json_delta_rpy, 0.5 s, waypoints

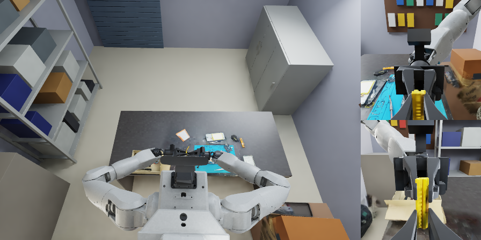R 431 -41 153, 1 100 9, 100 -1 -1, 12. L 432 -24 180, -1 -100 9, -100 1 0, 12. Camera -118 12 1424, 55 1 -83, 1 -100 0

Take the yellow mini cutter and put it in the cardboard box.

{"right": {"position": {"x": -2.0, "y": -22.7, "z": -1.2}, "rotation": {"roll": -0.5, "pitch": 0.0, "yaw": -0.4}, "grip": 0.33}, "left": {"position": {"x": -1.1, "y": 21.6, "z": -1.9}, "rotation": {"roll": 1.1, "pitch": -0.1, "yaw": -0.2}, "grip": 0.00}}
